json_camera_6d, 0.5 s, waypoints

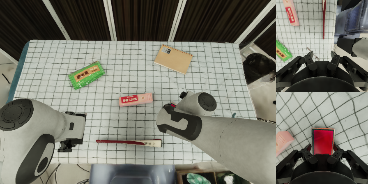R 185 127 829, -15 29 95, 85 52 -3, 85. L -248 166 611, -1 38 93, -2 93 -38, 68. Camera 834, 1 -37 -93
{"right": {"position": [0.185, 0.127, 0.829], "rotation": [0.503, -0.801, 0.323, 0.852, 0.523, -0.029], "gripper": 0.085}, "left": {"position": [-0.248, 0.166, 0.611], "rotation": [1.000, 0.019, 0.003, -0.016, 0.926, -0.377], "gripper": 0.068}}

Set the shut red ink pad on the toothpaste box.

{"right": {"position": [0.176, 0.120, 0.841], "rotation": [0.519, -0.790, 0.326, 0.854, 0.485, -0.188], "gripper": 0.085}, "left": {"position": [-0.248, 0.166, 0.611], "rotation": [1.000, 0.021, 0.002, -0.018, 0.926, -0.377], "gripper": 0.068}}
